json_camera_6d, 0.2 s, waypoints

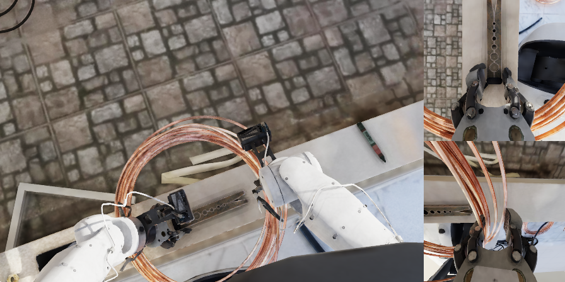R 141 81 1153, -2 4 100, 92 -39 3, 40. L -70 188 1174, 62 -6 78, 37 90 -23, 34. Camera 1203, 0 -25 -97
{"right": {"position": [0.141, 0.081, 1.153], "rotation": [-0.396, -0.918, 0.030, 0.918, -0.395, 0.034], "gripper": 0.040}, "left": {"position": [-0.070, 0.188, 1.174], "rotation": [0.687, -0.435, -0.582, 0.372, 0.898, -0.233], "gripper": 0.034}}

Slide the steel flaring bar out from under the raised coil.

{"right": {"position": [0.142, 0.082, 1.157], "rotation": [-0.396, -0.918, 0.028, 0.918, -0.394, 0.045], "gripper": 0.000}, "left": {"position": [-0.071, 0.189, 1.175], "rotation": [0.685, -0.446, -0.576, 0.387, 0.893, -0.231], "gripper": 0.060}}
